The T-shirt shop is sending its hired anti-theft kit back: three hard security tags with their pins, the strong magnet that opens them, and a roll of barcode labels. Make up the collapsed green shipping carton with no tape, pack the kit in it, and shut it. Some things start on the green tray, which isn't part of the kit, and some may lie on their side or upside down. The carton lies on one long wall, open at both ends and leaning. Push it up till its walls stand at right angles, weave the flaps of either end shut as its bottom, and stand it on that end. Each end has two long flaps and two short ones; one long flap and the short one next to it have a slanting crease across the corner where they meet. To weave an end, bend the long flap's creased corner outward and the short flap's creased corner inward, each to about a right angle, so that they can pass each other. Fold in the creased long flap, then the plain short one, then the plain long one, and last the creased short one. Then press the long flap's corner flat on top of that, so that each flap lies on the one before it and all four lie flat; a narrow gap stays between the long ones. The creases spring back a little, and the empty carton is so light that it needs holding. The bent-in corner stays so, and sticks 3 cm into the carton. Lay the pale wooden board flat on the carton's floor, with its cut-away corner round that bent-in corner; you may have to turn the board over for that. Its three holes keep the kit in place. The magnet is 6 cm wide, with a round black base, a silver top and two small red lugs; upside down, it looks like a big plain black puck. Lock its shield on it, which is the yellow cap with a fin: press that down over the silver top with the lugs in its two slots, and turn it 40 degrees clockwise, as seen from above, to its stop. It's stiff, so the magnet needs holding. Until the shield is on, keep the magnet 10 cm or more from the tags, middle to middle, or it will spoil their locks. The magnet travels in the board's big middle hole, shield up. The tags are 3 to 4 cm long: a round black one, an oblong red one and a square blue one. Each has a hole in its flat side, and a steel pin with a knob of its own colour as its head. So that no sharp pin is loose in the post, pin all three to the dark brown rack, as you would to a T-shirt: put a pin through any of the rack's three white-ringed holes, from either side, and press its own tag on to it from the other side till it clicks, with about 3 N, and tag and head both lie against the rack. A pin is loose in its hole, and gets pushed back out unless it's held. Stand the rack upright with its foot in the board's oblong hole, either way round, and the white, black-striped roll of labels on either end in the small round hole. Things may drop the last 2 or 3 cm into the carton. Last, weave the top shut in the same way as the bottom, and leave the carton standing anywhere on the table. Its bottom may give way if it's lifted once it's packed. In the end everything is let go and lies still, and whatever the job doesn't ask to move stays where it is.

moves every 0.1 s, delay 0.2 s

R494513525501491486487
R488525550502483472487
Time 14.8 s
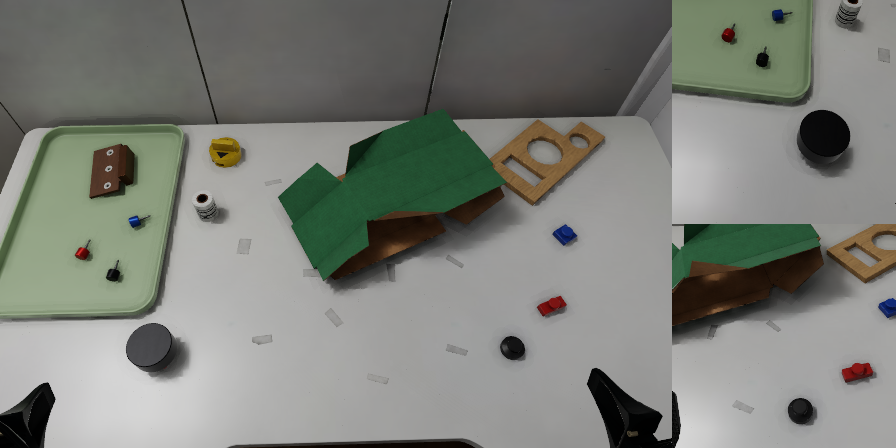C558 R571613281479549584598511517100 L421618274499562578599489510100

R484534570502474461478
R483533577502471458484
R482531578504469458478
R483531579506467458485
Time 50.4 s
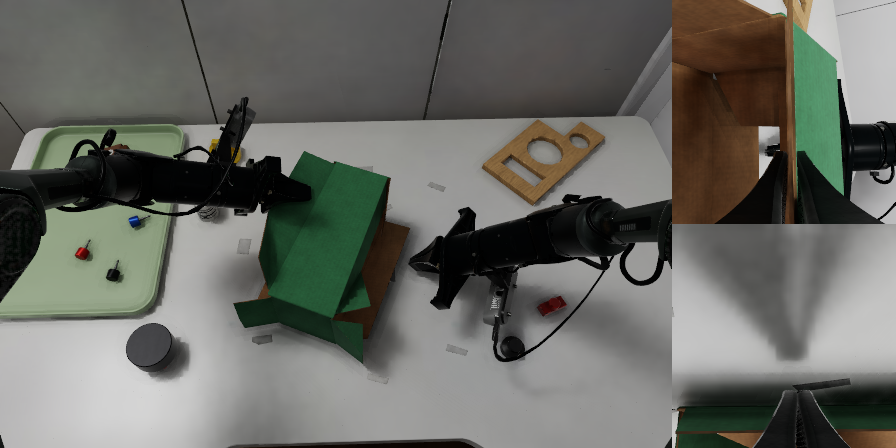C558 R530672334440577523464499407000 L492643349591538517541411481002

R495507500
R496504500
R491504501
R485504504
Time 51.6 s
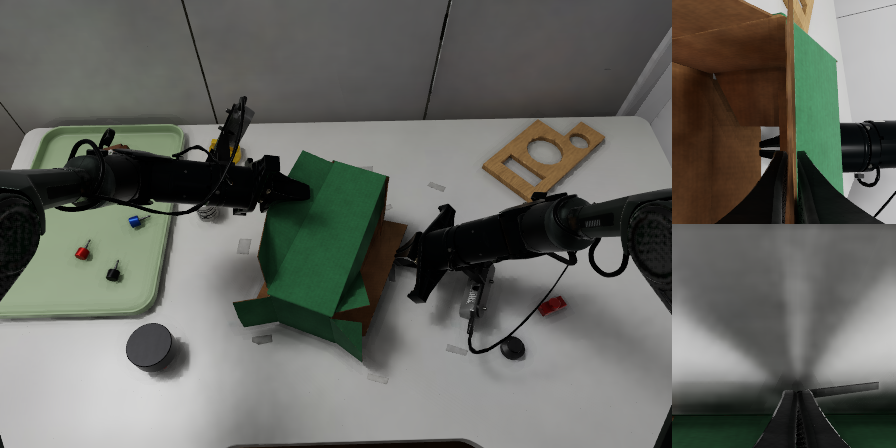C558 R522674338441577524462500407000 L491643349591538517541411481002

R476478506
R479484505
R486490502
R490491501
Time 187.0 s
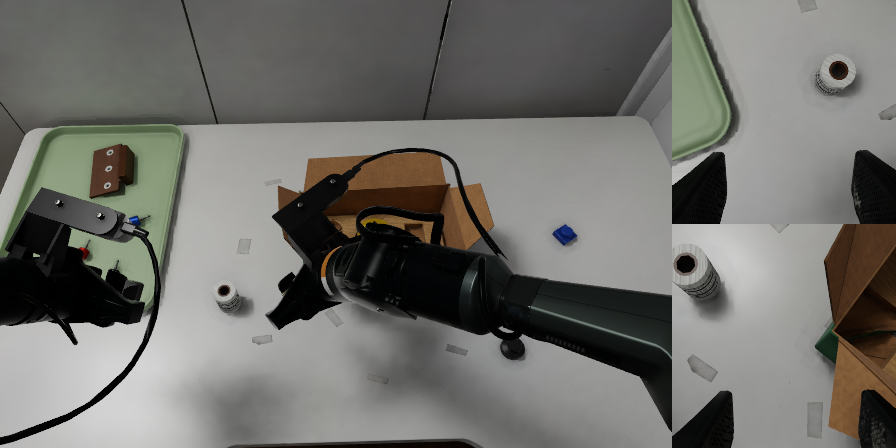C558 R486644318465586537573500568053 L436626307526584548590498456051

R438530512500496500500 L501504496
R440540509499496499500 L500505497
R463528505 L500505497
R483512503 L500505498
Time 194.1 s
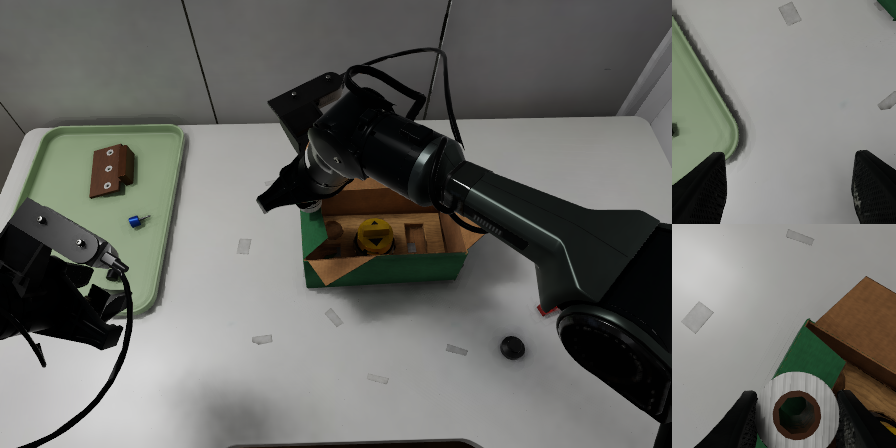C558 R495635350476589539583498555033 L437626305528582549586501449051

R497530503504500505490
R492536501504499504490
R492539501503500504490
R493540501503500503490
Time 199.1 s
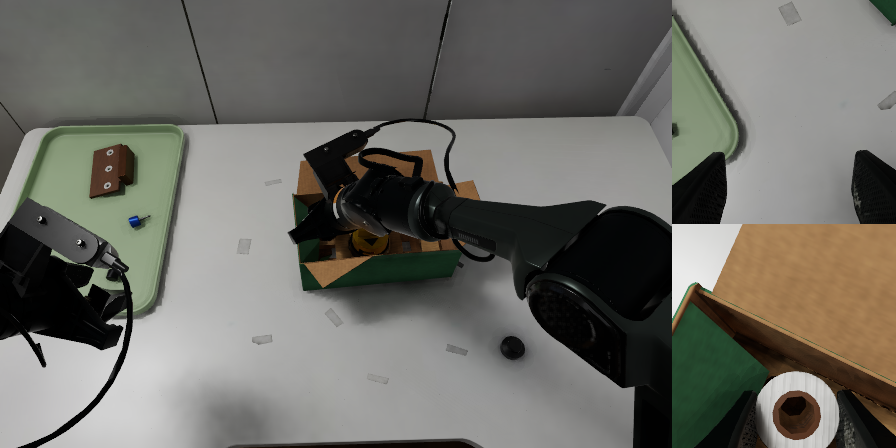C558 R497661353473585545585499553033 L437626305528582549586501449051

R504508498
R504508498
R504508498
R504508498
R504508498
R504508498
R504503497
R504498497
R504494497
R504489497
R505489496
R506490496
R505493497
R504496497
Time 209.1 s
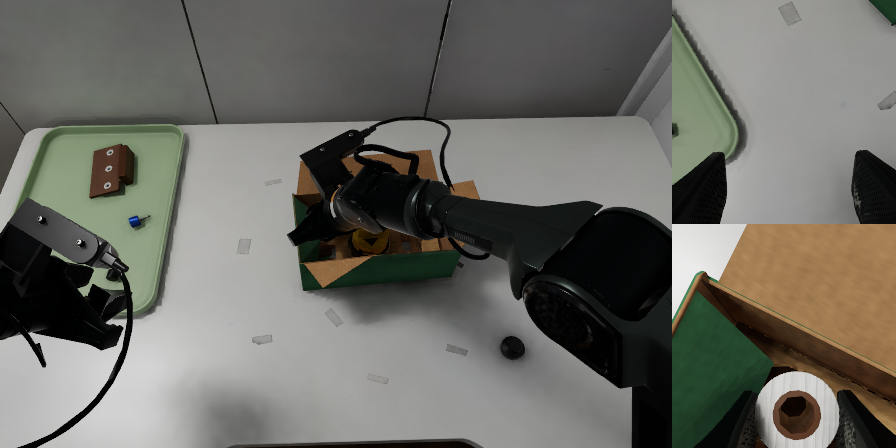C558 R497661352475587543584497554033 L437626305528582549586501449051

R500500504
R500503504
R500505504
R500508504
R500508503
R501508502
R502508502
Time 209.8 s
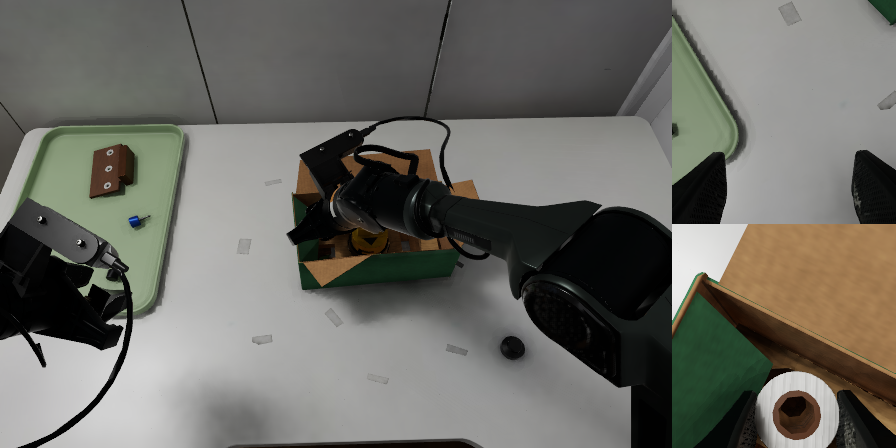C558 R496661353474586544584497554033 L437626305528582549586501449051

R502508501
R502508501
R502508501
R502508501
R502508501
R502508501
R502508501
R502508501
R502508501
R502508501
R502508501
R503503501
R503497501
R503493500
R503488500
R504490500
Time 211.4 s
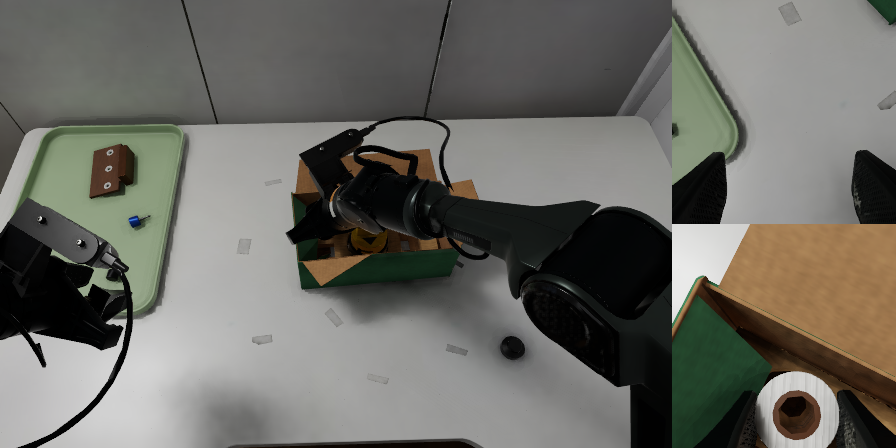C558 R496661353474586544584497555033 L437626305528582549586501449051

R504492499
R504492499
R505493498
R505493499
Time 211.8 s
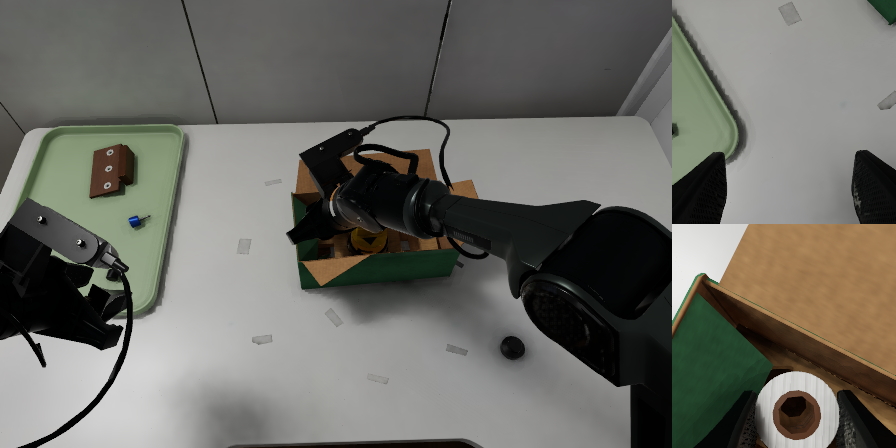C558 R496661353474586543584497555033 L437626305528582549586501449051

R505493499
R505493499
R504493499
R504493499
R503493499
R502494500
R501494501
R500495502
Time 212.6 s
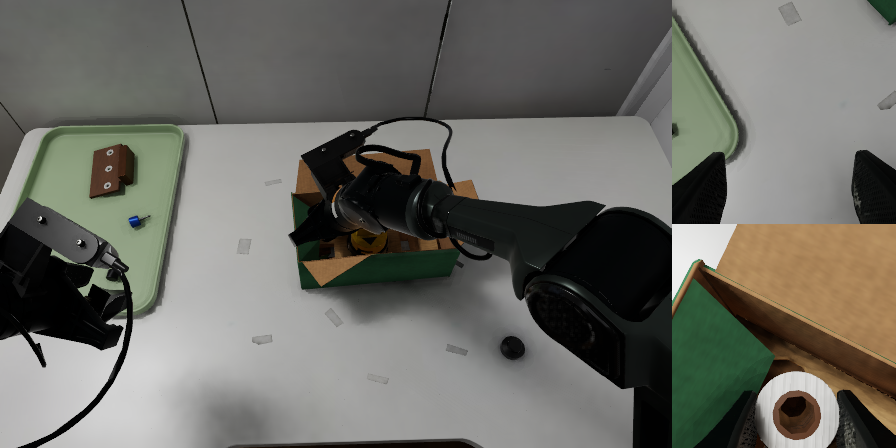C558 R498661352475587543584497554033 L437626305528582549586501449051

R500496502
R499497502
R499498502
R498498501
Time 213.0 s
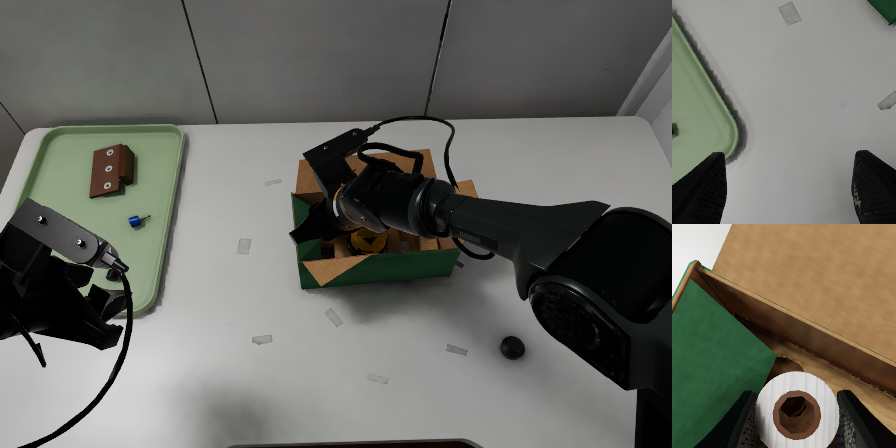C558 R498660352475587543584498553033 L437626305528582549586501449051

R498498501
R499498501
R499498501
R499499501
hold
R499499501
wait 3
R496499501
R493499502501499501490
R492499502
R493500501
R494501500
R495503499
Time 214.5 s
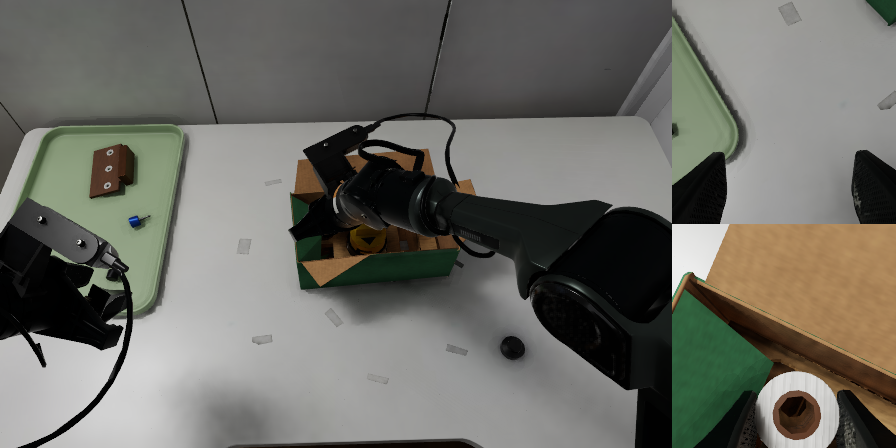C558 R497659353475586544585498553033 L437626305528582549586501449051

R495503499
R495503499
R495503499
R496503498
R497502498
R498501498
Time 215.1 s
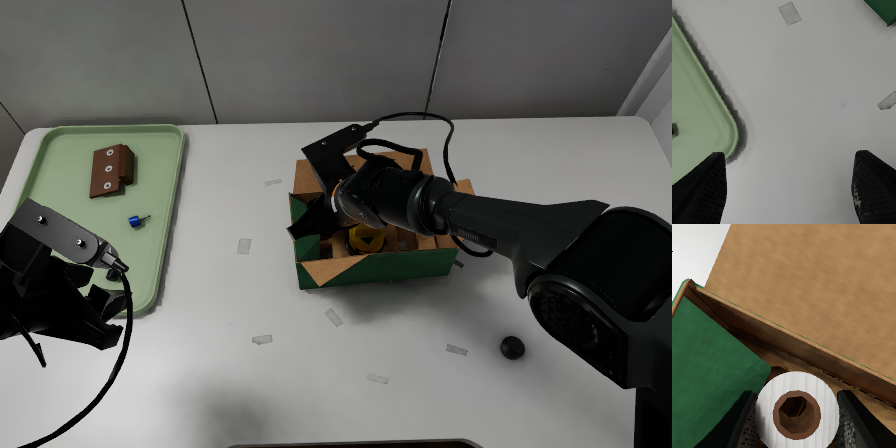C558 R497659353475586544585498553033 L437626305528582549586501449051

R498502499
hold
hold
hold
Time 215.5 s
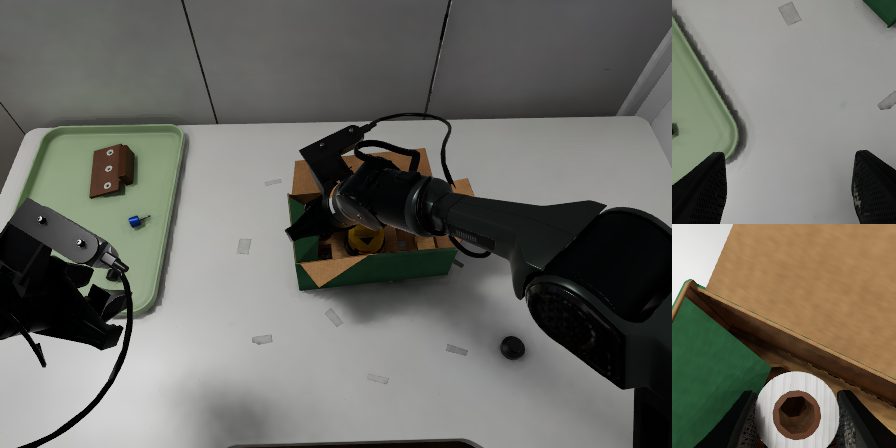C558 R496659353474586544584498554033 L437626305528582549586501449051

hold
R499500498
R497500496
R497502496
R499504498
R501506499
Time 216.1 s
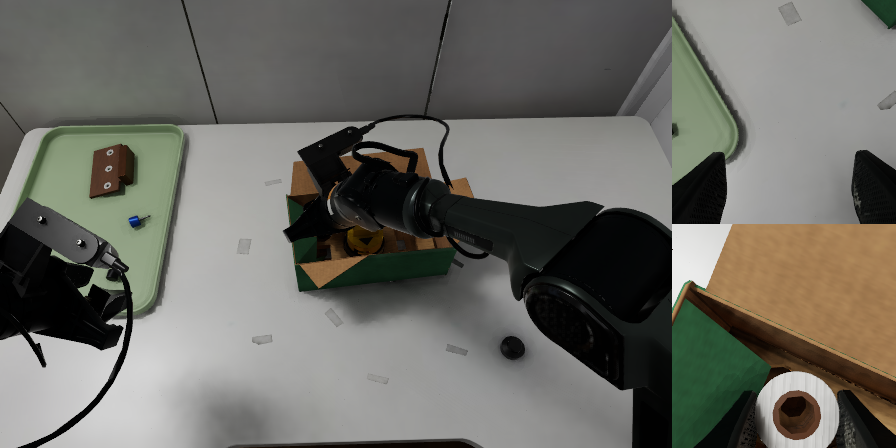C558 R495659352474586543585499553033 L437626305528582549586501449051

R502507500
R503508500
R504509500
R504511500
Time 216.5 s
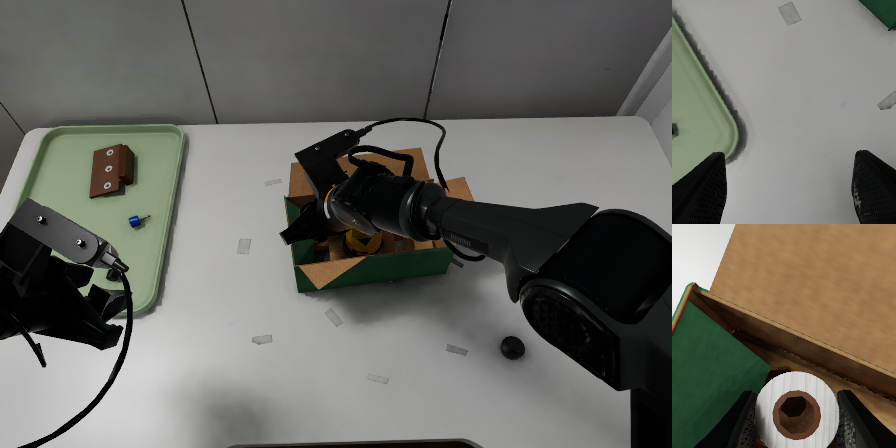C558 R494660352473586544585499553034 L437626305528582549586501449051

R504512500
R505510499
R505510499
R505510499
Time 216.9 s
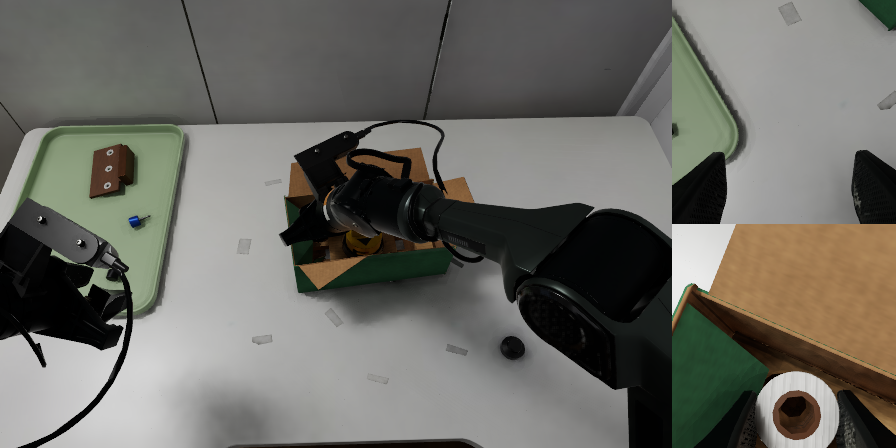C558 R494661352473585544585499553033 L437626305528582549586501449051

R505510499
R505510499
R505510499
R505509499
R505509498
R505509498
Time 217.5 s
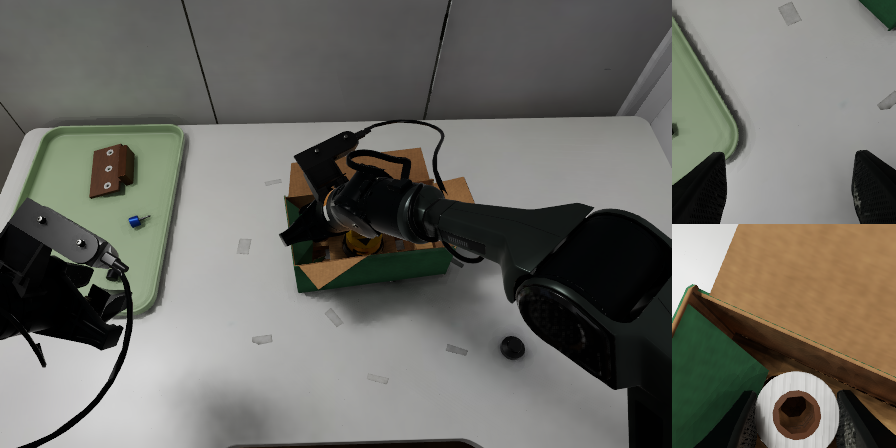C558 R494661353473585545584499554033 L437626305528582549586501449051

R505508498
R505508498
R505508498
R505509498
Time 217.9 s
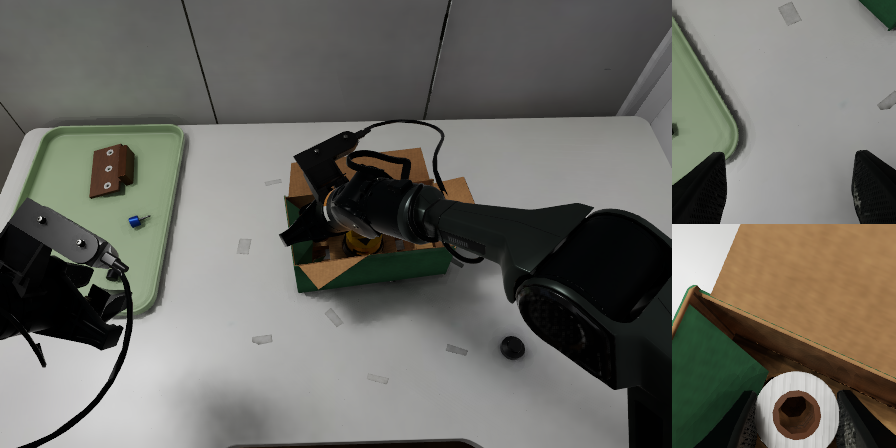C558 R494661353472585545584499554033 L437626305528582549586501449051

R505504498
R505499498
R505494498
R505490498
R507491502
R508491506
R507494506
R505497506
R504499504
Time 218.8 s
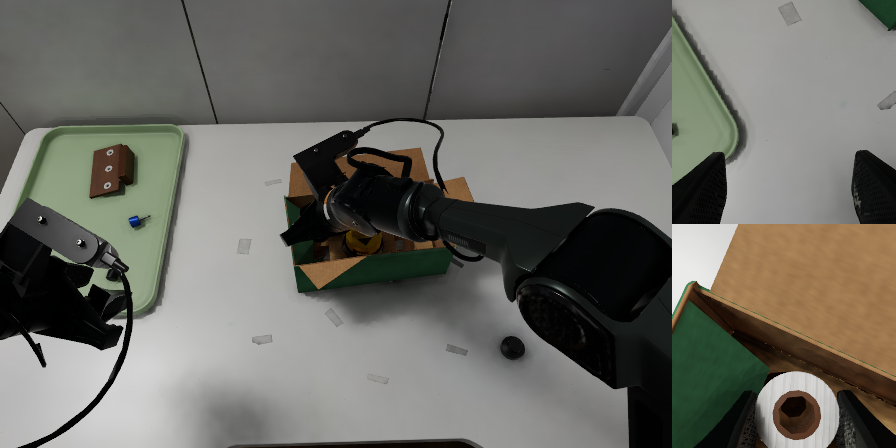C558 R494661353473586544584499555033 L437626305528582549586501449051

R504500503
R504502503
R504504503
R504507503
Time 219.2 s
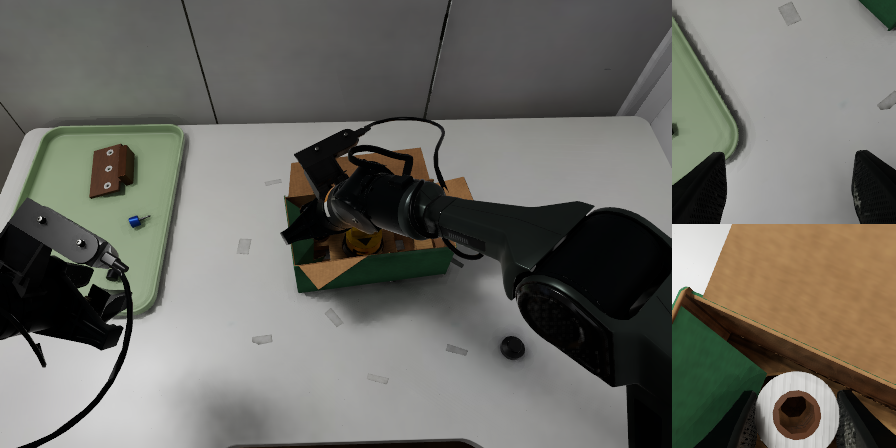C558 R494661353473586544584499554033 L437626305528582549586501449051

R505509502
R505509501
R505508501
R506508500
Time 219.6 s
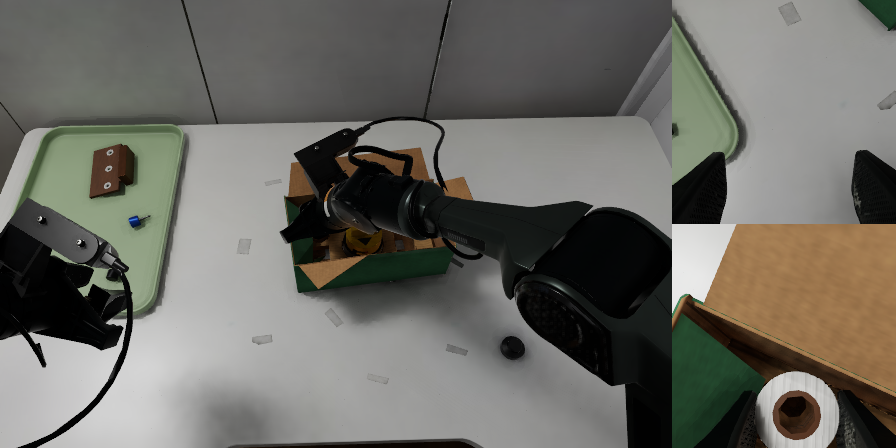C558 R494661354472585545584499555033 L437626305528582549586501449051

R506508500
R506509500
R506508500
R505508500
R505508500
R506508500
R506508500
R506508500
R506508500
R506508500
R506503500
R506498499
R506494499
R506490499
R504491492
R503492487
R502492485
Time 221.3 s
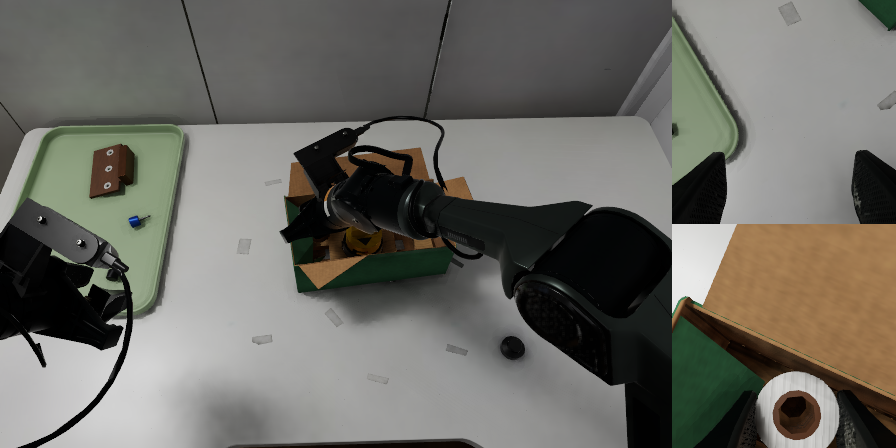C558 R494661354472585544584499555033 L437626305528582549586501449051

R502495487
R502498492
R502499494
R501500495
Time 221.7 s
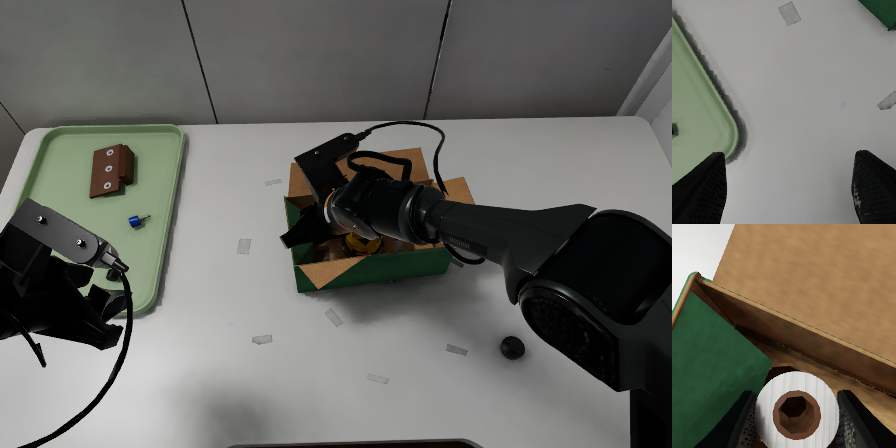C558 R494661351473586544584499554033 L437626305528582549586501449051

R501502495
R501504495
R501507495
R501509495
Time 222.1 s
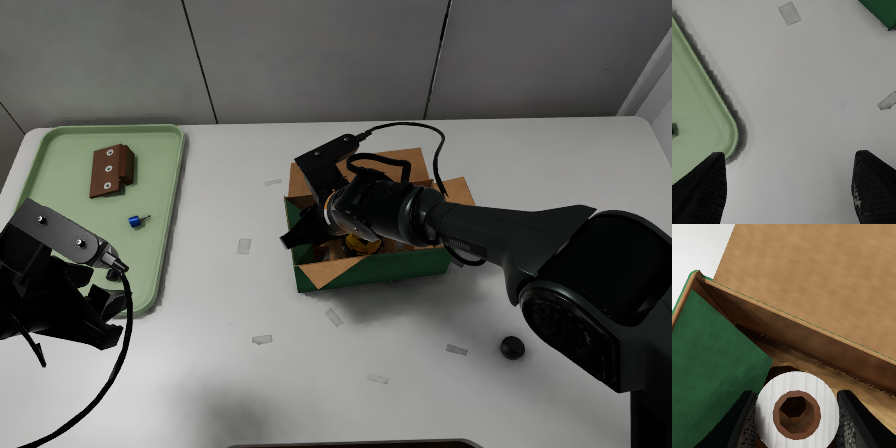C558 R494661351473585545584498554033 L437626305528582549586501449051

R501509496
R501508495
R502508495
R502508495
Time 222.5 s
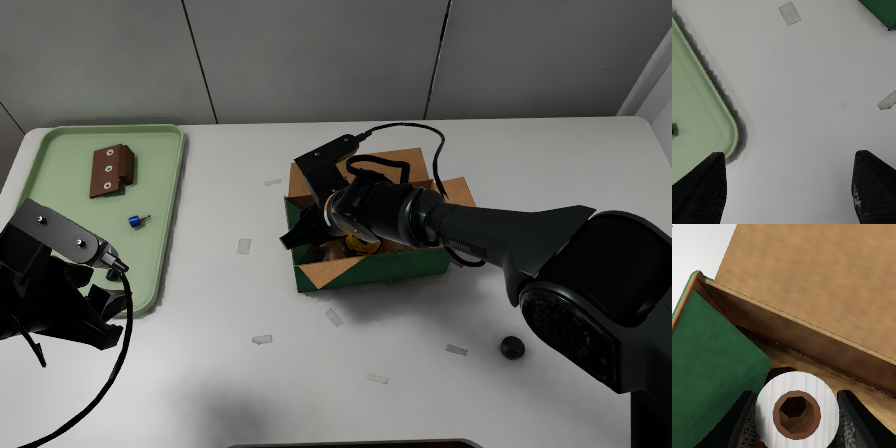C558 R494661351473585545584498554033 L437626305528582549586501449051

R502508495
R502508495
R502508495
R502508495
R502508495
R502508495
R502508495
R502508495
R502508495
R501494497499500499490
R501481500501500500490
R503467499
R505454498
R505441499
R503434501
R503432501
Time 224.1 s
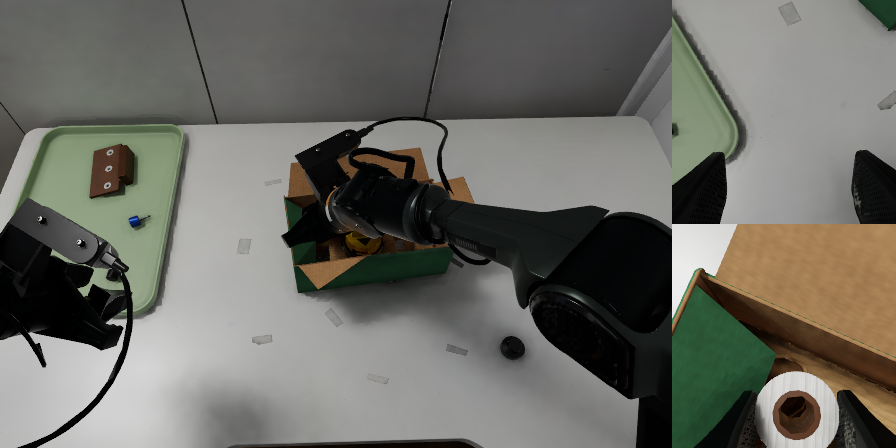C558 R496655350475586544584497554033 L437626305528582549586501449051

R503432500
R506437496
R509443491
R512456477499503500490
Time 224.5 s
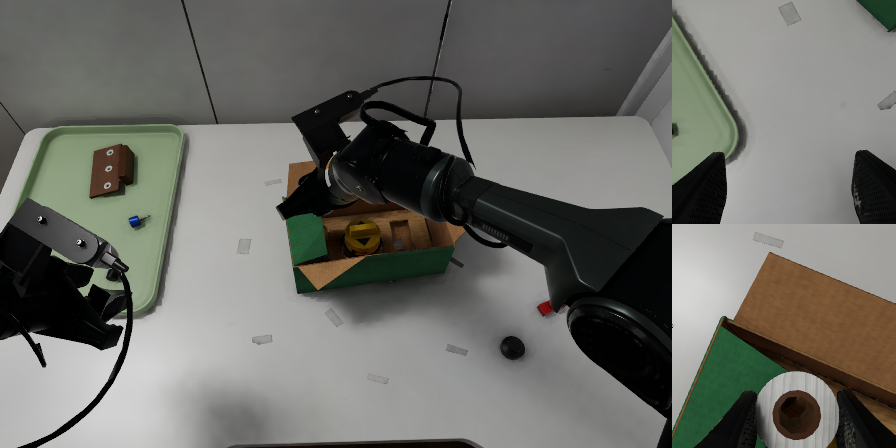C558 R495637351473585546584498554033 L437626305528582549586501449051

R514465466499506500490
R514474463499508501490
R516481460499509500490
R518484459499509500490
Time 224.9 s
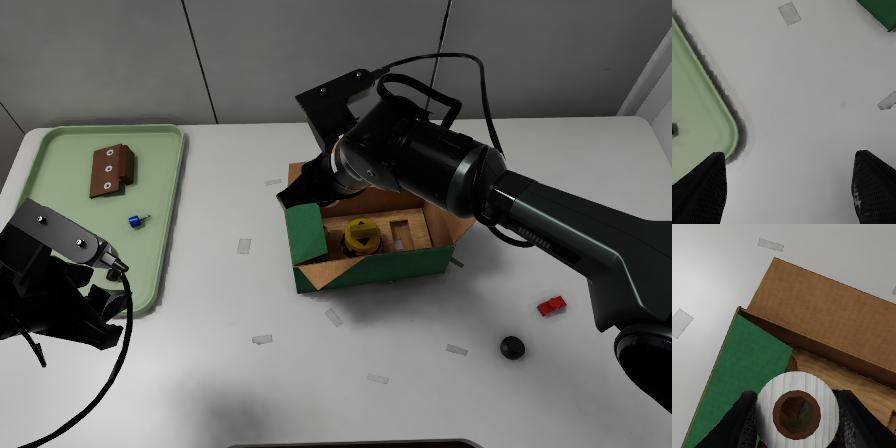C558 R498628343475585546586499550033 L437626305528582549586501449051

R519485457499510500490
R520485456499510500490
R520485456499510500490
R520486457499510500490
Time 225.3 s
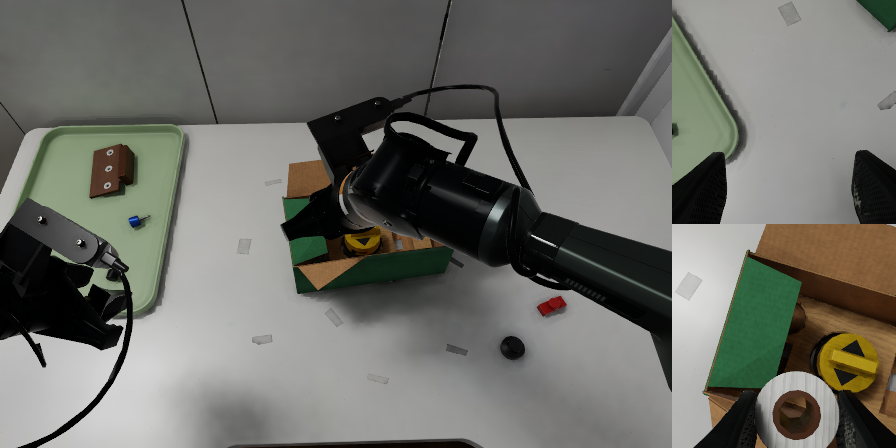C558 R502626330479586546591499542034 L437626305528582549586501449051

R520497460499510500490
R519508463500509499490
R518515466500509499490
R515522473500507500490
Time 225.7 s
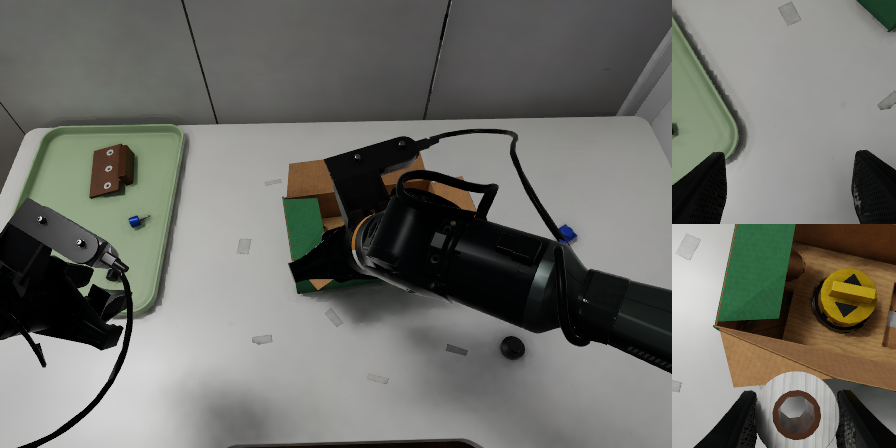C558 R506627316483587547594500534034 L437626305528582549586501449051

R511525480501506501490
R508528485501505502490
R507530487502504502490
R506533488501504501490
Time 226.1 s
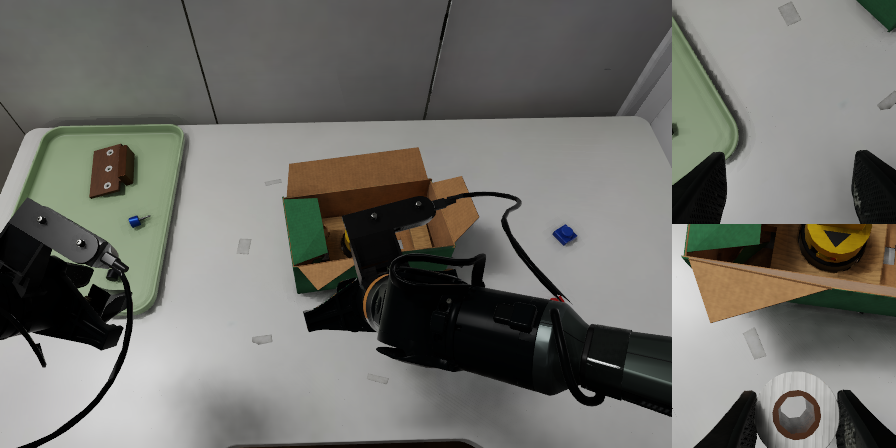C558 R510638308488588547596499528034 L437626305528582549586501449051

R506535488501504500490
R506535489501504500490
R505532491501503500490
R504527494501503500490
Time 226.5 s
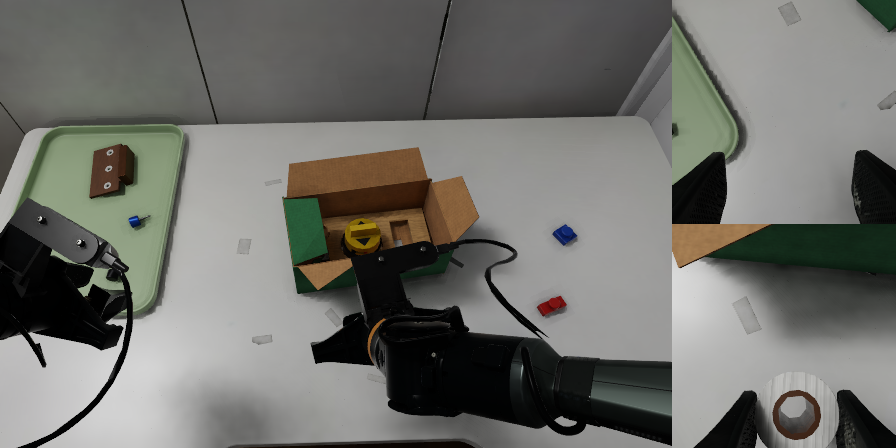C558 R512651303489588547597499524033 L437626305528582549586501449051

R504521496502503500490
R503511498502502500490
R503508501
R503507502
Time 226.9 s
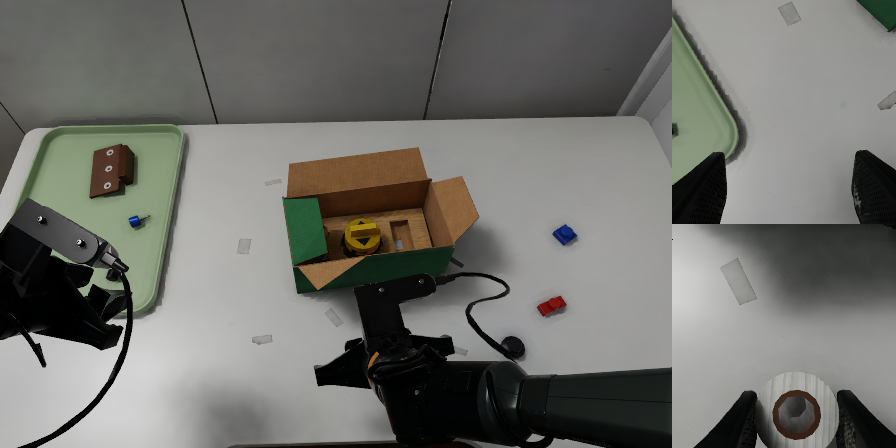C558 R512661300489588546597501522033 L437626305528582549586501449051

R503507503
R504506503
R504504503
R503502503
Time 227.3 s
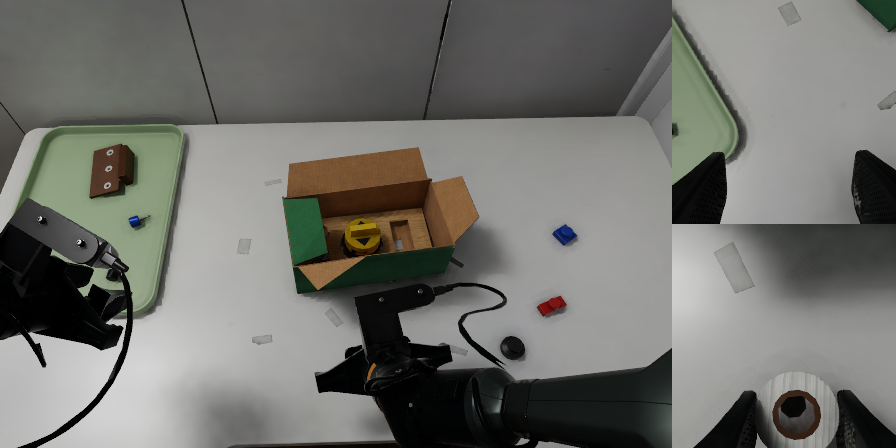C558 R512665299489588546597501523033 L437626305528582549586501449051

R503502503
R504505503
R505505503
R506505502
